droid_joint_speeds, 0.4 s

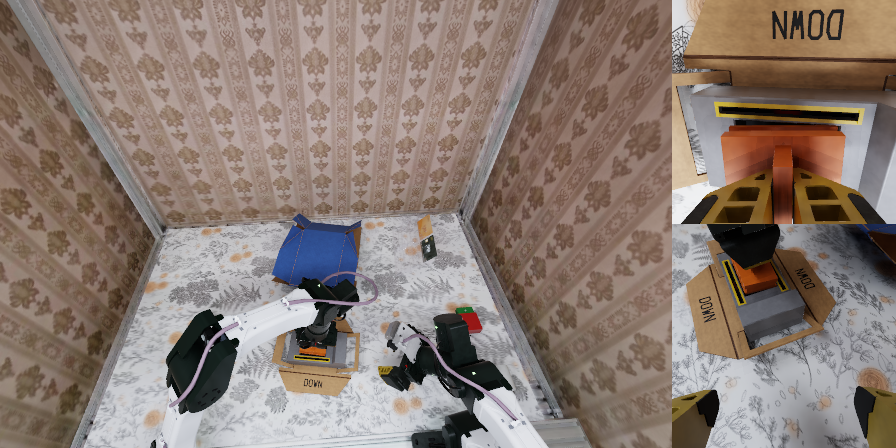R joints 10 40 21 -30 -36 -34, 185 -177 121, 42 67 -61, 85 -53 0, 80. L joints -54 120 94 -67 -8 -44, 249 10 70, 8 13 -99, -15 -98 -14, 9. Camera -89 -35 896, 67 -4 -74, -7 -100 -1

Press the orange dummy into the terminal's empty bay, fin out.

[0.00, 0.00, 0.00, 0.00, 0.00, 0.00, 0.14, 0.00, 0.07, 0.11, -0.04, 0.00, 0.00, 1.00]
